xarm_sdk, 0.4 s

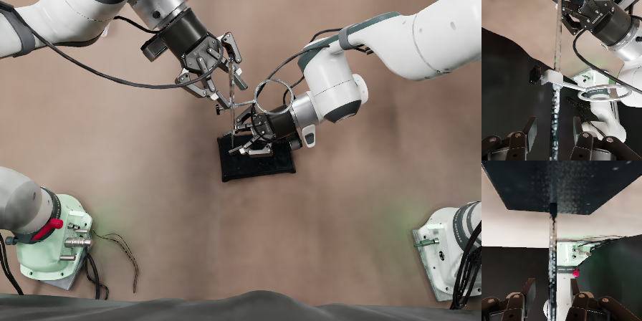R 197 67 120, -35 91 -24, -93 -36 0, 44. L 198 56 380, -53 -63 -56, 78 -63 -3, 46. Camera -152 21 1023, 32 2 -95, 4 -100 -1
right.set_servo_cartesian([196.7, 67.3, 120.2, -179.5, 76.2, -68.4])
right.set_gripper_position(421)
left.set_servo_cartesian([197.9, 55.9, 380.2, -177.4, 55.7, 53.2])
left.set_gripper_position(445)

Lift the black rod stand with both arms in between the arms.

right.set_servo_cartesian([212.3, 20.3, 134.5, -180.1, 76.0, -68.7])
right.set_gripper_position(848)
left.set_servo_cartesian([224.9, 91.1, 412.8, -178.1, 54.8, 52.4])
left.set_gripper_position(850)
